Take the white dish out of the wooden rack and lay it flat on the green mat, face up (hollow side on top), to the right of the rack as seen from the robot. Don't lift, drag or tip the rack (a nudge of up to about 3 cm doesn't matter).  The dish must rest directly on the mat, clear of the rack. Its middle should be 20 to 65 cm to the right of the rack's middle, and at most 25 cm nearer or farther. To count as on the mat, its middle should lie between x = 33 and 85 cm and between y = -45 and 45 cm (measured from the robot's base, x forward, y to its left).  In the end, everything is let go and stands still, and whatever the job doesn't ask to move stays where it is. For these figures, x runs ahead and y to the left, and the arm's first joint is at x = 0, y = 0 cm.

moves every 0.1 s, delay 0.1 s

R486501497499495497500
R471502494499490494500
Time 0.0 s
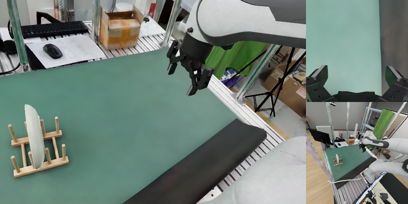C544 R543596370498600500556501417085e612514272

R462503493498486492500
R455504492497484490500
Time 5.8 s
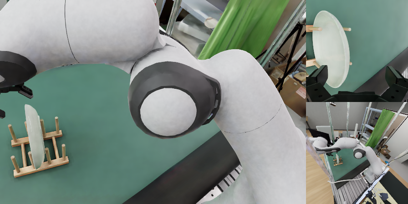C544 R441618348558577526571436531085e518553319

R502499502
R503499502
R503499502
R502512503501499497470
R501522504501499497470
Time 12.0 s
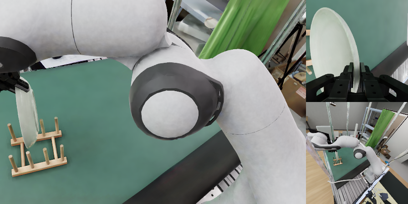C544 R444605352559576527570435529008e520550318

R504495494498497499491
R501500493498497499491
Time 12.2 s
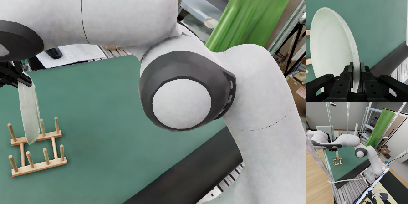C544 R446602353559576527570435529008e521547319

R499500493498497500491
R499498494498498500491
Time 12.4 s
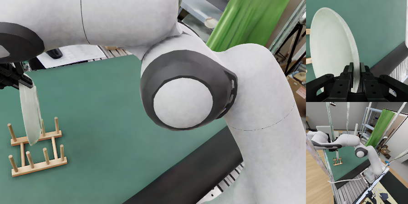C544 R446603352560575527570434529008e522547319

R498495495
R498494495
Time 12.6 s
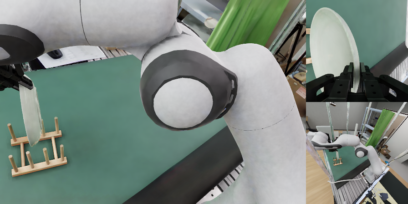C544 R446604352560575528569434529008e522547319

R498494495
R498494495
R498494495
R498494495
R511492502496498504491
R523490511495497508491
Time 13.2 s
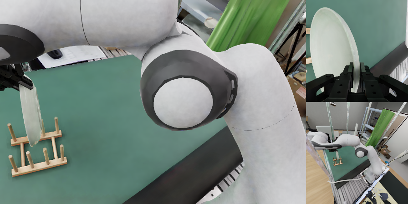C544 R446604352559576527569435530008e522546319

R536488519494497510491
R548489524493497512491
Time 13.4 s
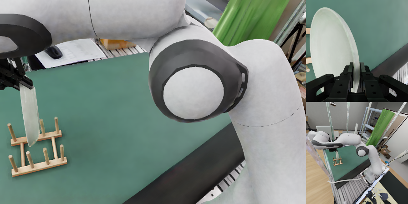C544 R446604354556579526572439532008e526541321

R555493524493496514491
R553498520493496514491
